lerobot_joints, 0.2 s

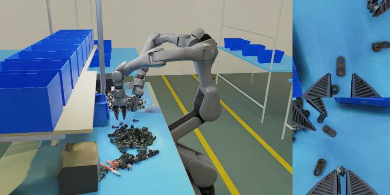R joints 28 -60 -126 -122 124 -26 -29, 444 -76 63, 24 36 -90, 41 -88 -24, 16. L joints -24 22 117 -78 -37 32 -54, 541 46 57, -3 -14 -99, -98 22 0, 39. Camera 548 1782 841, -10 -93 -34, -99 11 0
{"right_j1.pos": 27.9, "right_j2.pos": -59.5, "right_j3.pos": -125.6, "right_j4.pos": -122.3, "right_j5.pos": 124.0, "right_j6.pos": -25.5, "right_j7.pos": -29.4, "right_grip.pos": 14, "left_j1.pos": -23.9, "left_j2.pos": 22.4, "left_j3.pos": 117.4, "left_j4.pos": -77.9, "left_j5.pos": -37.0, "left_j6.pos": 31.7, "left_j7.pos": -54.5, "left_grip.pos": 33}

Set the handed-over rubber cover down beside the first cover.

{"right_j1.pos": 27.6, "right_j2.pos": -60.4, "right_j3.pos": -126.2, "right_j4.pos": -122.8, "right_j5.pos": 122.9, "right_j6.pos": -25.2, "right_j7.pos": -29.1, "right_grip.pos": 2, "left_j1.pos": -23.3, "left_j2.pos": 22.1, "left_j3.pos": 117.5, "left_j4.pos": -77.3, "left_j5.pos": -36.8, "left_j6.pos": 31.4, "left_j7.pos": -54.3, "left_grip.pos": 28}
